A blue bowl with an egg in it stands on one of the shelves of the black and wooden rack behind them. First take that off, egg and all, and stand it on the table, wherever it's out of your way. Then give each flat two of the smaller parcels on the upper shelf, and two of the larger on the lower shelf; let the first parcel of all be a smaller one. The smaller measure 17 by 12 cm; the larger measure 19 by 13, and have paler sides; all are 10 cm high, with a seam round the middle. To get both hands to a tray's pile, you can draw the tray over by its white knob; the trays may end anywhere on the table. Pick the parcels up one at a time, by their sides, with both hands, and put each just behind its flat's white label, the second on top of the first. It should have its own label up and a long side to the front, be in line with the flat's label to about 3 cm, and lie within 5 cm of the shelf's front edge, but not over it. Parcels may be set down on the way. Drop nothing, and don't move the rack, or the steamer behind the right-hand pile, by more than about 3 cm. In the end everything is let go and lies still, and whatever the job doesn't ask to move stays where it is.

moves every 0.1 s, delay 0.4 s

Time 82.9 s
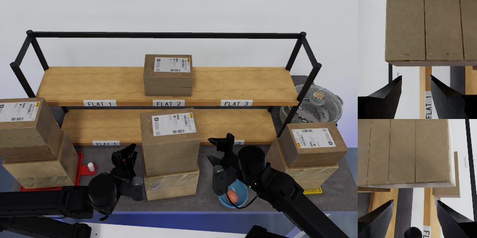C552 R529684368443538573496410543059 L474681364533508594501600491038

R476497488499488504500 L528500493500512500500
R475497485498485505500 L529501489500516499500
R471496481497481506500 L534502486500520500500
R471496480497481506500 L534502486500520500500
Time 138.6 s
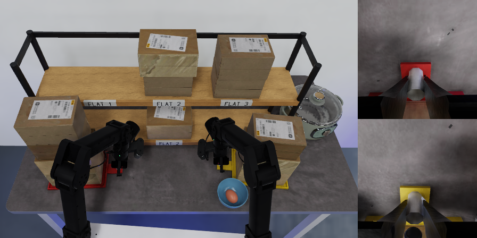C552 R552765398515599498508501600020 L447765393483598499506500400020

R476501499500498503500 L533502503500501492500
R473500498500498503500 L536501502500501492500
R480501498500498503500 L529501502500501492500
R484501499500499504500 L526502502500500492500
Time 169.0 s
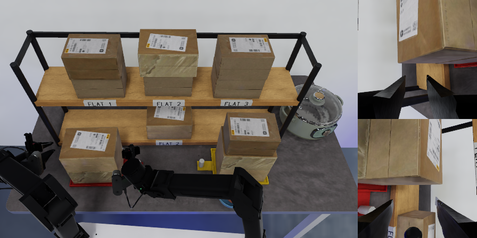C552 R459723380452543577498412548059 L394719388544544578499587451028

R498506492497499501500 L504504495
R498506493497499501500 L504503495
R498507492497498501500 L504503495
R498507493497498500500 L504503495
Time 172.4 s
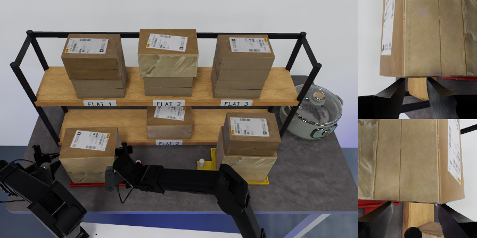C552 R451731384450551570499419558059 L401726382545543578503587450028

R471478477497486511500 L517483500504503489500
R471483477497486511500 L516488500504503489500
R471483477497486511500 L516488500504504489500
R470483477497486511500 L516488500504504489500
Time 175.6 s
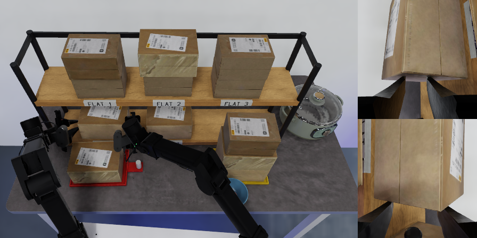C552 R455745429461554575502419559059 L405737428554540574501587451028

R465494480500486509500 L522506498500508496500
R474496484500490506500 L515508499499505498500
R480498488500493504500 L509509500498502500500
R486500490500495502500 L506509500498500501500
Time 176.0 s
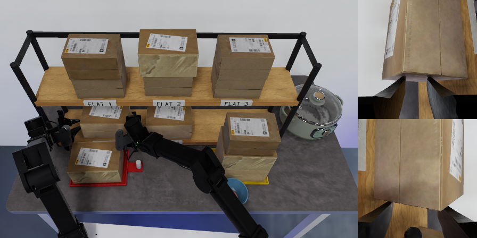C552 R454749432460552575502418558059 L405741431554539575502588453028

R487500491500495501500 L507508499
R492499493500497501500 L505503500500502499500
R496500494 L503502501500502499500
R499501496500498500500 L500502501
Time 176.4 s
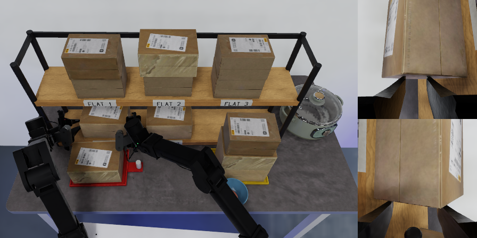C552 R454750432459552575502418557059 L403743432551541576501588452028

R500501497500499499500 L498502501500501500500
R503501498 L496501501
R505501500500500499500 L494501502500499502500
R507500502501501499500 L493501502
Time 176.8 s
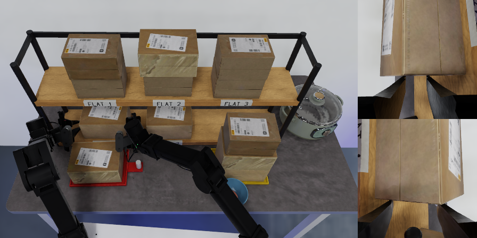C552 R454750432459551575502418557059 L403745432550542576501587451028

R506499503 L493501502501499503500
R504499503 L495501502
R503499502 L497501502
R503499502 L497501502
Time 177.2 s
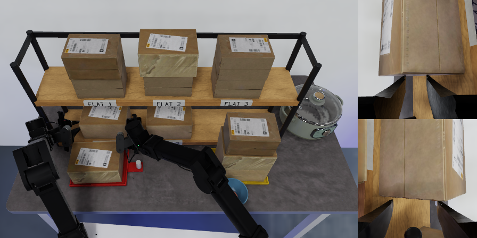C552 R455750431459552575501418557059 L402745432551543575501587450028

R502499502 L497501502
L497501502
L498500502
hold
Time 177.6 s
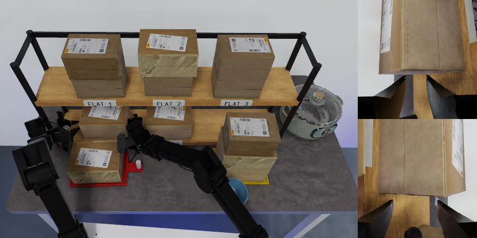C552 R456750431459552575501418557059 L401745432550543575500587450028

hold
hold
hold
hold
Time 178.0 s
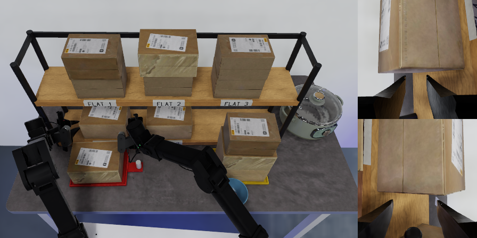C552 R456750431460552576501418557059 L401746433549544575499587450028

hold
R504494496 L498492494501499501500
R509487492500500498500 L497484488
R514479488501500498500 L499476481502499502500
R517476484502499498500 L504474477502499502500
R518476482502498497500 L512473478502500502500
R518474483503498498500 L517473480502500502500
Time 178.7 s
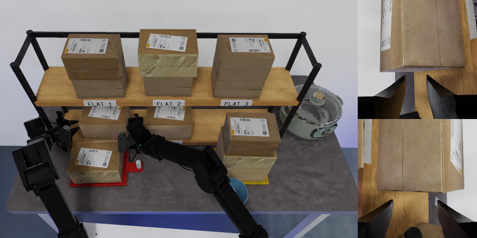C552 R457749431460552576501418557059 L400744432548543576498587452028

R518474484503499498500 L521476482502500502500
R518475485503499498500 L524477484
R518476485502498498500 L525477487501500500505
R519476486502498498500 L526477487501499500505
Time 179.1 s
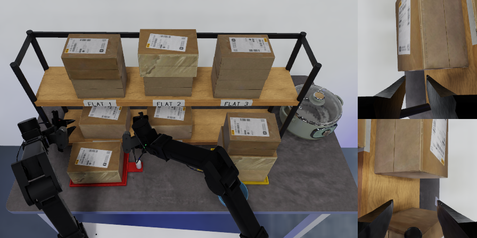C552 R464739425461551577498416554059 L402732425545542579495589455028

R520477487502498499500 L527478488501499500505
R520478488502498499500 L527478489501500500500
R520477488502498499500 L526479490501500500500
R520477488503498499500 L526478490501500500500
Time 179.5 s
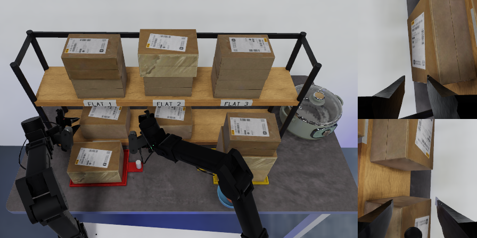C552 R472728420460548578496414551059 L410722419544540581492591459031

R520476489503498499495 L527477491501500500505
R520476491503497499495 L526477493502500500505
R520476493503497499500 L526475495503499499505
R520476494503498500500 L526474497503499499500
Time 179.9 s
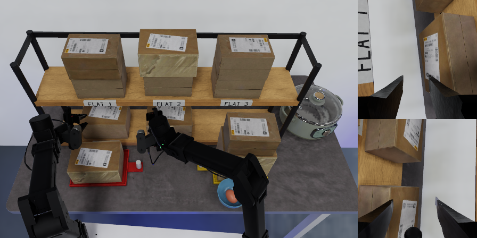C552 R480718416460545580495412547059 L421712416544538582490592463034

R522476498503498500500 L526472499503500499500
R522475500504498500500 L526473501503500499500
R522475502504498500500 L526473502503499499505
R522476502504498500500 L525473503504499499505
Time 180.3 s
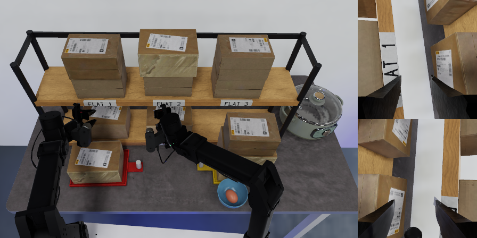C552 R487707413458540581495409542055 L431703414544535583489594467040

R522476503504498500500 L524473504504499499506
R522473504505498501500 L525474504504498498500
R522473505505499501495 L525474505504498498500
R522473505505499500495 L524473506504498498500
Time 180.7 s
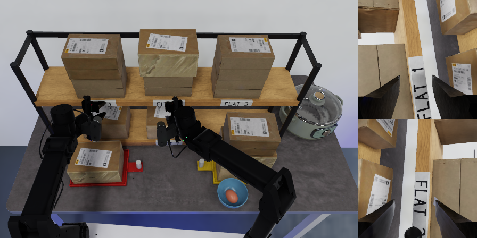C552 R497697415457535583495407537055 L442693414545530584488595472044

R523474505505499500500 L523473507505498498500
R523474505506499501500 L523473508505498498500
R523474505506498501500 L522472511505497497500
R522473505506498501500 L520471513505496497500
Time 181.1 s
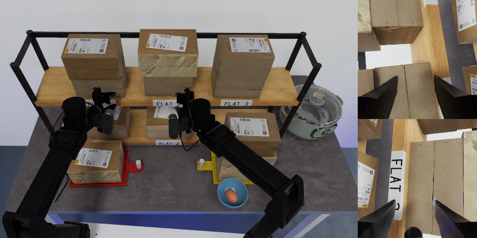C552 R506686417457528586497405530052 L452683417545525585489597477048

R523472504506499501500 L517471516505496496500
R523474504506499500500 L515472518505496496500
R522475504506499500500 L512473522505495495500
R522476504506499500500 L510473524505495495500
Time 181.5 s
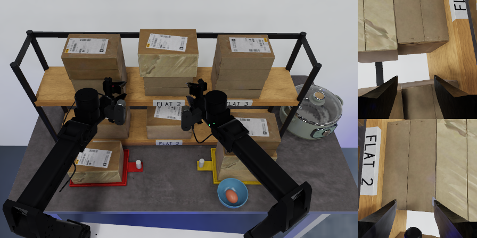C552 R515676420457521588498403522050 L462674421544520587491598482048

R518480503505499500500 L506476522505496495500
R515483502504499500500 L503480518504497495500
R506491500 L501487510503498496500
R501498499 L500493503501499497500
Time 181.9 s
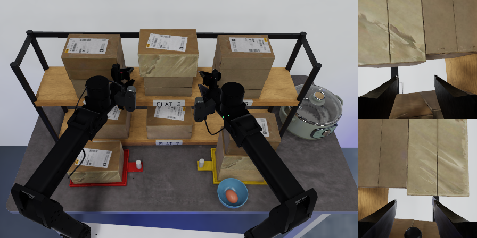C552 R525665423457512589500401513050 L468665429541514590495599487048

R499502499 L499495500
R498502499 L499495499
R498503499 L499497499
R499502499 L499497500
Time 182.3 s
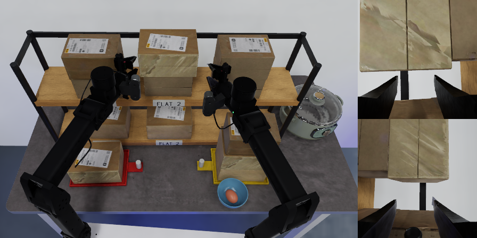C552 R531659425457507590500400508050 L469660435539509592499600490048

R499501499 L499497500
L499498500
hold
hold
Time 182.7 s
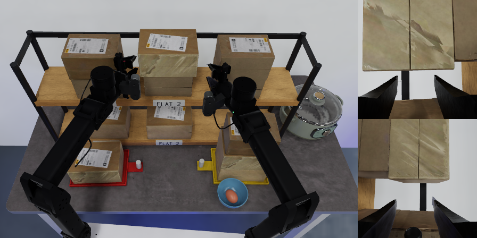C552 R530659425457507590500400508050 L469659435539509592500600491048

hold
R497500506 L500500500
R494500512 L501499500
R490501520500501500500 L501499500501501500500
R489500524 L501499501
R490499524 L502500501
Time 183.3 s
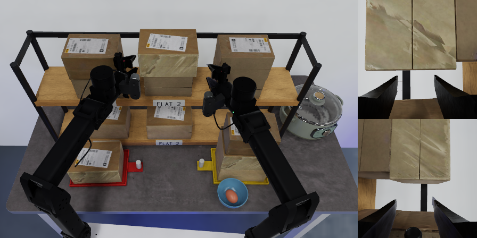C552 R530660425457508590500400509050 L469659435539508592501600491048

R492498522500502501500 L502501501
R484499510500498501500 L512501498500505501500
R477502500499495501500 L523502496500508500500
R473502492499490501500 L529503491499513500500
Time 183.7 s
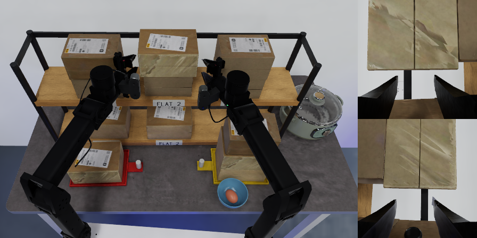C552 R526660432456508589500400509050 L469658435539507592501600492048

R469503488499485501500 L532503488499516500500
R464503484499482501500 L537504484499519500500
R460504482499479502500 L541505481499522500500
R461498482500479502500 L540499481500521499500
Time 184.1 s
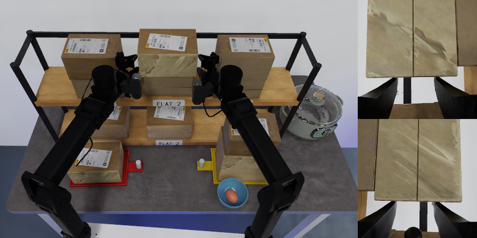C552 R522660436456508590500400509050 L471659436540507591501600492048

R462493481501480502500 L539493481501521499500
R462488481501480502500 L539488481501521499500
R462483481501480502500 L539484480501521498500
R461487481501480502500 L539488480501521498500
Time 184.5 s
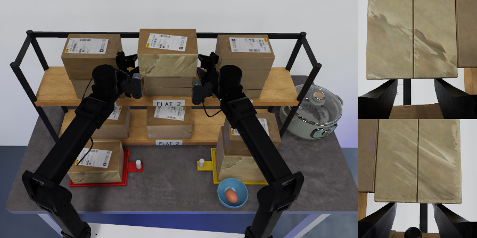C552 R522660436456508589500400509050 L471659436541508591501600491048

R462495481501480502500 L539495480501521499500
R461499482501480502500 L539499481501521499500
R461499482501480502500 L539499481501521499500
R462497482501480502500 L539498481501521499500
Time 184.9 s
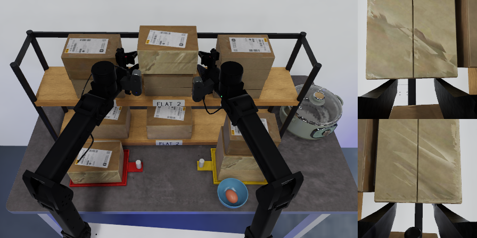C552 R522656436456508589500400509050 L471655436541508591501600491048

R462497482501481502500 L539497481501521499500
R462497482501481502500 L539498481501521499500
R462497482502481502500 L539497481502521498500
R462497482502480502500 L539497481502521498500
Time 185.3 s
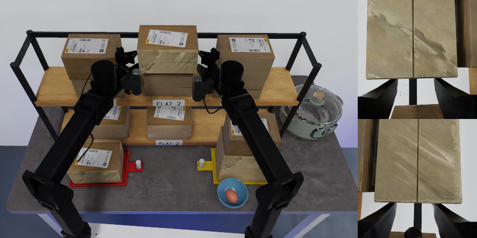C552 R522656436456508589500400509050 L471655436541508591501600491048

R462496482502481502500 L539497481502521498500
R462496482502480502500 L538496481502521498500
R462495482502481502500 L538496480502521498500
R459494473502480502500 L535494472502522498500
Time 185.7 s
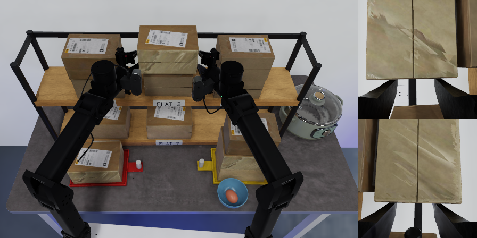C552 R522656436456508589500400509050 L472655436541508591500600491048

R457493464501480502500 L532492463502523498500
R455491454501481502500 L529491454502525498500
R455492449501482502500 L527491449502526498500
R456496448501482502500 L526494447501527499500
R456499449500482502500 L526496446501528499500
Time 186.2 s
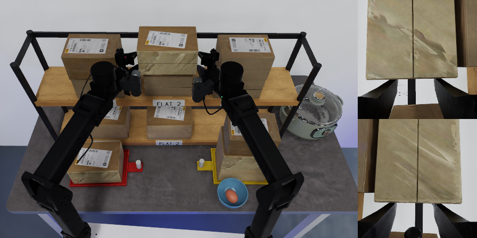C552 R522656434455508589500400510050 L471655434542508591500600491048

R457500451500483502500 L525497446501527498500
R458502451500483502500 L524499446501527498500
R459505450500483502500 L522502446501527498500
R458507450500483502500 L521503445501527498500
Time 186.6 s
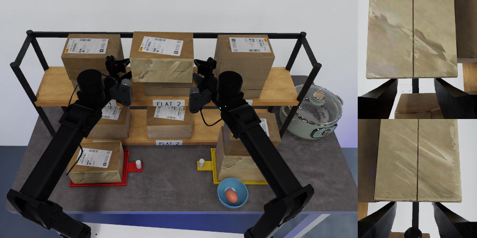C552 R518653421453507588500400509050 L467652422546507588501600492048

R458510452500483502500 L520505446502526498500
R458513454500483502500 L518508447502526498500
R457518457500483502500 L516513450502525498500
R456520460501483502500 L514515453502524498500
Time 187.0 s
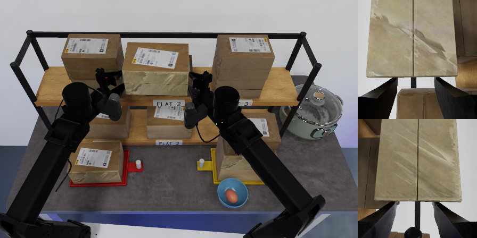C552 R513655407451508587500400509050 L463654409552507585500600491048

R454523465501483502500 L512517458503524498500
R453524468501483503500 L511518461503523498500
R453525472501483503500 L511519464504523499500
R453524474501483503500 L510519466504522499500
